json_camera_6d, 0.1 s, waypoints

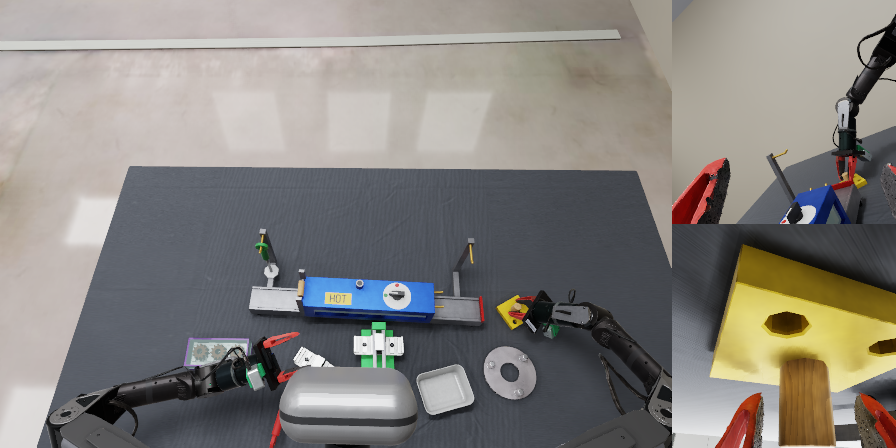R 505 234 1253, -43 8 90, -63 69 -36, 42. L -82 281 972, 91 -35 -24, 37 93 5, 67. Camera 1261, -2 -48 -88
{"right": {"position": [0.505, 0.234, 1.253], "rotation": [0.649, 0.719, 0.247, -0.629, 0.690, -0.357], "gripper": 0.042}, "left": {"position": [-0.082, 0.281, 0.972], "rotation": [-0.204, 0.130, -0.970, 0.369, 0.928, 0.047], "gripper": 0.067}}

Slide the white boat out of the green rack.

{"right": {"position": [0.513, 0.229, 1.232], "rotation": [0.646, 0.725, 0.241, -0.635, 0.685, -0.358], "gripper": 0.042}, "left": {"position": [-0.082, 0.282, 0.971], "rotation": [-0.205, 0.126, -0.971, 0.375, 0.926, 0.041], "gripper": 0.068}}
